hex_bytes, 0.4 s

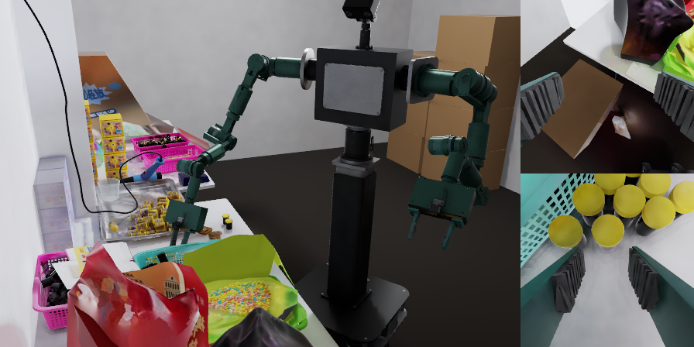R -306 855 1555, -25 87 -42, -86 1 52, 39. L 437 587 1105, -43 68 -59, -81 0 59, 80. Base. Camera 909, 0 34 94, 100 0 0

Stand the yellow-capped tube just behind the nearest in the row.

80881D8EE7DC7F782E82E800800800800800800000800800800
